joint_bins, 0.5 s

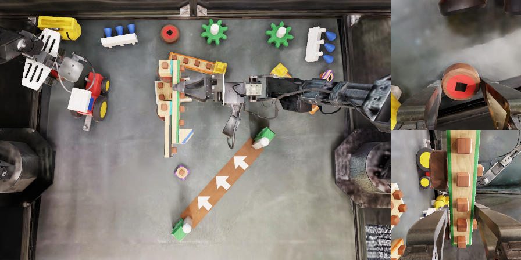R joints -32 23 34 -39 -59 -70, 180 36 137, 0 100 -7, -2 7 100, 31. L joints 69 0 45 1 44 87, 263 373 14, 0 0 -100, -94 34 0, 51. Camera -6 -8 861, 12 1 -99, 0 -100 -1

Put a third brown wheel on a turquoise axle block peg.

128 128 128 128 128 128 0 101 109 91 129 183 89 43
